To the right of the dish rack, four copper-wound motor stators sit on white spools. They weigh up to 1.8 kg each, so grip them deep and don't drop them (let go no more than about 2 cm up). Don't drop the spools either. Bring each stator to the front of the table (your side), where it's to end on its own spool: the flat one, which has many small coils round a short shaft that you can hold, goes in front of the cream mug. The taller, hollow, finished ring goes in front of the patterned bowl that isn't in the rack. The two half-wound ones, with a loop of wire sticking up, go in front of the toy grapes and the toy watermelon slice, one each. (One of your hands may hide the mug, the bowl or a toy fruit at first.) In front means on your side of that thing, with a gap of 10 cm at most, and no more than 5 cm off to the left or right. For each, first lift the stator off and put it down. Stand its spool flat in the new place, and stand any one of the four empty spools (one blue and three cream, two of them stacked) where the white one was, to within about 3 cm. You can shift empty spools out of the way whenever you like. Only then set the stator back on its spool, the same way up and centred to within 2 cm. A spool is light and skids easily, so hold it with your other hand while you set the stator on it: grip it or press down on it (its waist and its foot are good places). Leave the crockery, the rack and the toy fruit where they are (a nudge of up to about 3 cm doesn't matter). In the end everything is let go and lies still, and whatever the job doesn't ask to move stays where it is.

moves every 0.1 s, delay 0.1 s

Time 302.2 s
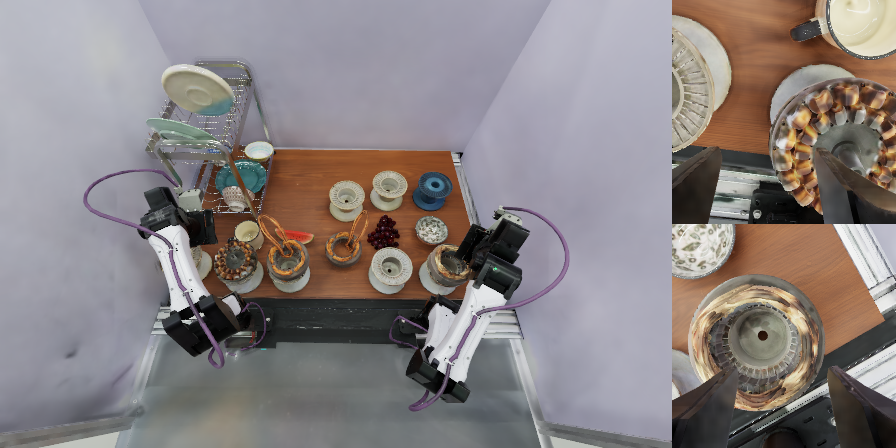C560 R598680337535571561587500450057 L399693351492589544598499518057

L474525507502495499500
L479526506503496500500
L480529505503496500500
L480528504502496500500
L485522505502498500500
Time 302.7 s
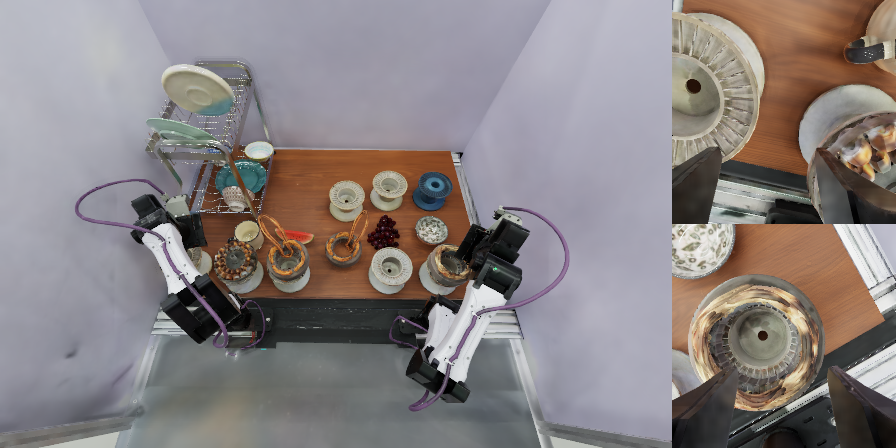C560 R598680337535571561587500450057 L389701352488590543596499528057

L488518505503499501500
L492517503502499500500
L495517502
L496517501501499499500
L497517501
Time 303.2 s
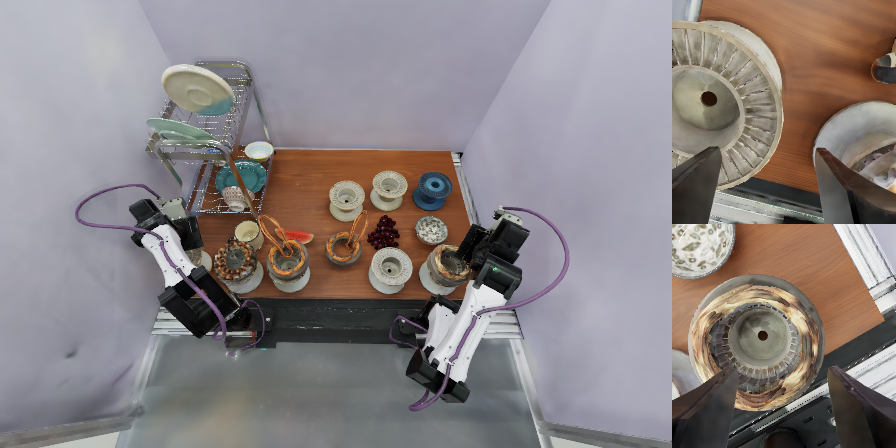C560 R598680337535571561587500450057 L384705352485589543595500531057

L497517500
L497517500501499499500
L498514500
L500512500
L501509500
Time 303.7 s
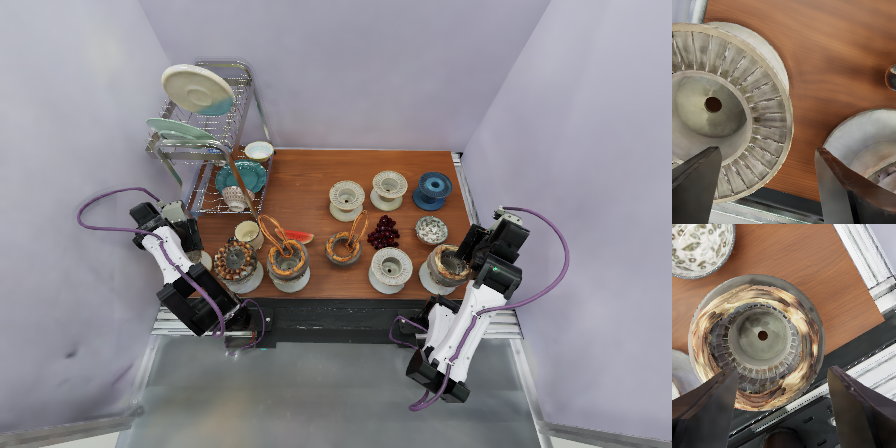C560 R598680337535571561587500450057 L382708352484589543594501533057

L502509500
L503509499
L503509499
L503508499
L502504501
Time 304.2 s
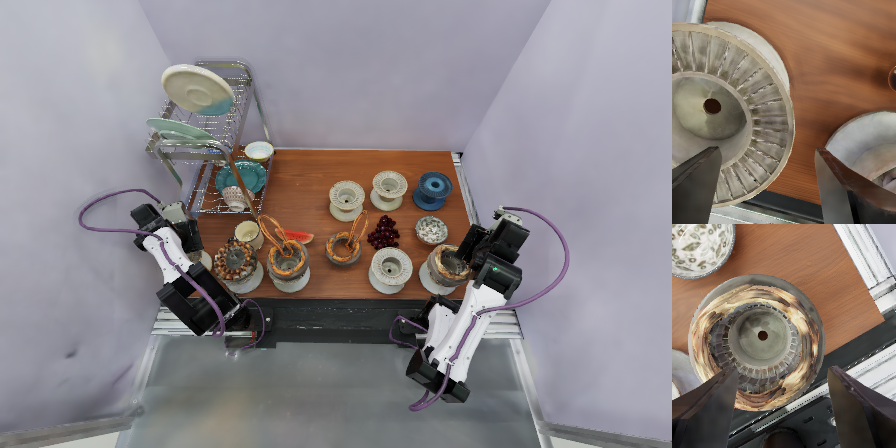C560 R598680337535571561587500450057 L382710352485589543594500533057

L501501502
hold
hold
hold
hold
